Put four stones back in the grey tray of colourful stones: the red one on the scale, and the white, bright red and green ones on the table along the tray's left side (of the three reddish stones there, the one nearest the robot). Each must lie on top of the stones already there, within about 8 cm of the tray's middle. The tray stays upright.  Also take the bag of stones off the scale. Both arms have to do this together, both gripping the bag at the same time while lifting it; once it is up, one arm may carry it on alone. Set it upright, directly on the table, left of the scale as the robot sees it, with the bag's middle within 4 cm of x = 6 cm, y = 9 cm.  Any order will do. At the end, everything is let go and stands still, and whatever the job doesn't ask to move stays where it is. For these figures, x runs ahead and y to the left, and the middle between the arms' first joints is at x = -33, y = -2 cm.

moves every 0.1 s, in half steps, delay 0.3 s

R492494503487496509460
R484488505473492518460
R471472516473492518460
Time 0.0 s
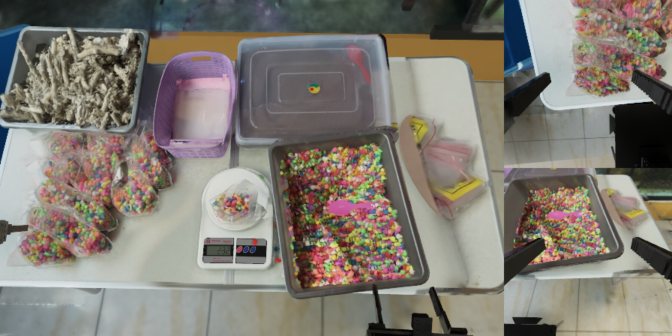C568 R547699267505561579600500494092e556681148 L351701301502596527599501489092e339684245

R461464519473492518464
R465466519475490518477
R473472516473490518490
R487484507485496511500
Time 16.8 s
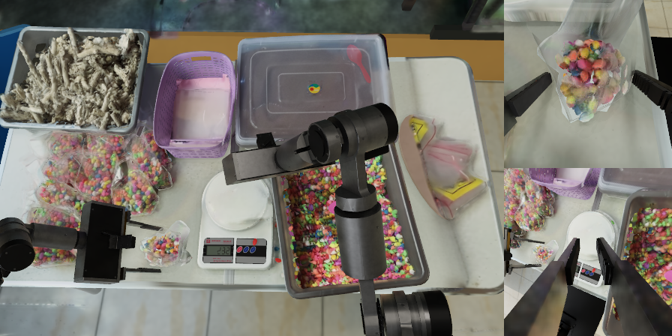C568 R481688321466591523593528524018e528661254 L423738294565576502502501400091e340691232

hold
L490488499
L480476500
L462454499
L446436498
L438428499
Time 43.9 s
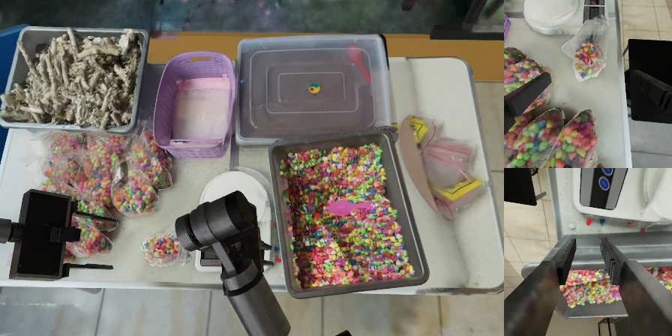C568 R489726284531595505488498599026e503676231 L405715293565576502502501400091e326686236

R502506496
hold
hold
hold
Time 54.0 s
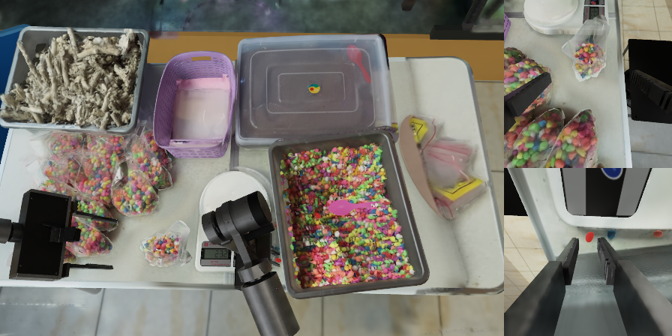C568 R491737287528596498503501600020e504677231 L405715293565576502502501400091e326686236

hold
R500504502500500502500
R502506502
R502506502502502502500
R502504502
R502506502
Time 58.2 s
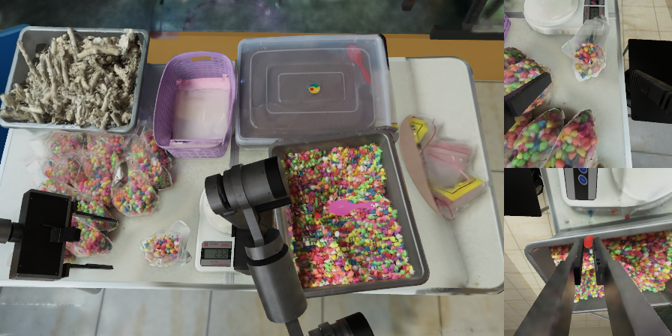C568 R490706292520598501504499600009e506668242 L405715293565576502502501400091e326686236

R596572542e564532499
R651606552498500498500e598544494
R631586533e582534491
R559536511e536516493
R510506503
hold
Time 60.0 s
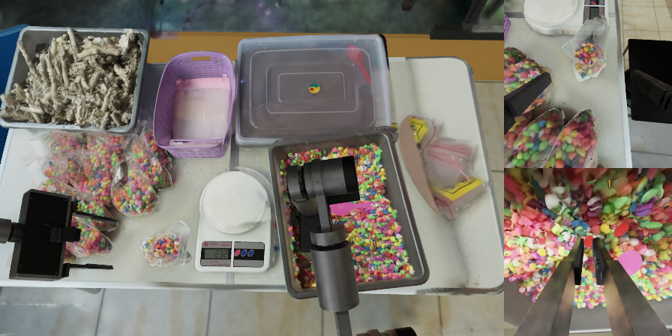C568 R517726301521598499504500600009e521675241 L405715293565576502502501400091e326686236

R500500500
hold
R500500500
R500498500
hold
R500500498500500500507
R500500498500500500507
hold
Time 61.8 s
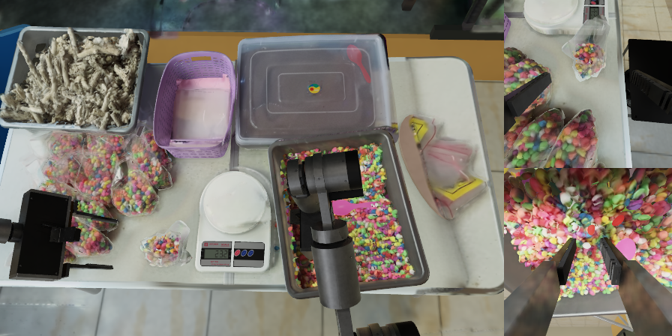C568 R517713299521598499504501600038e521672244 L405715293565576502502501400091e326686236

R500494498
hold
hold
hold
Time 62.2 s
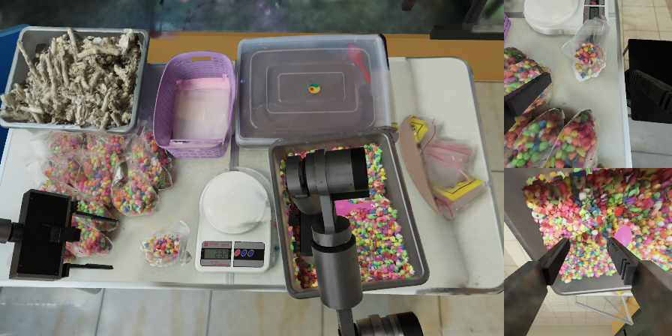C568 R516705296521598499504501600040e521670246 L405715293565576502502501400091e326686236

hold
hold
hold
hold
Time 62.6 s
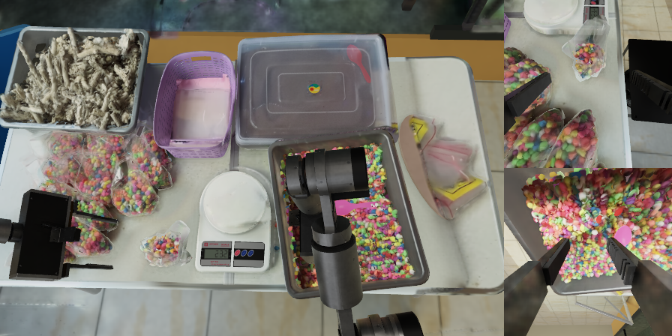C568 R516705296521598499504501600040e521670246 L405715293565576502502501400091e326686236

hold
hold
hold
hold
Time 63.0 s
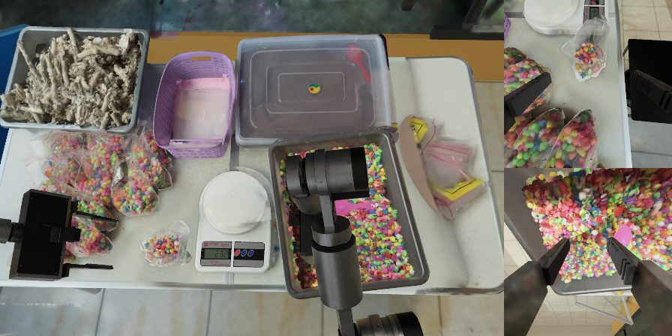C568 R516705296521598499504501600040e521670246 L405715293565576502502501400091e326686236

hold
hold
hold
hold
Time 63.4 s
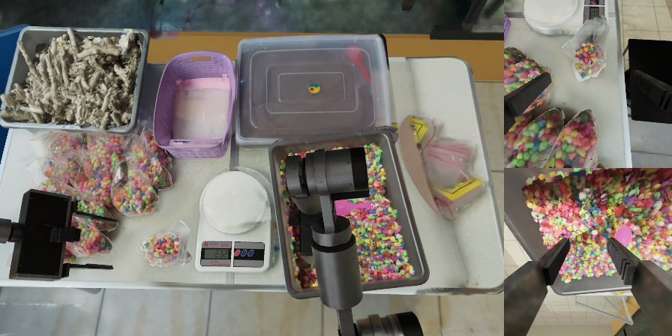C568 R516705296521598499504501600040e521670246 L405715293565576502502501400091e326686236

done
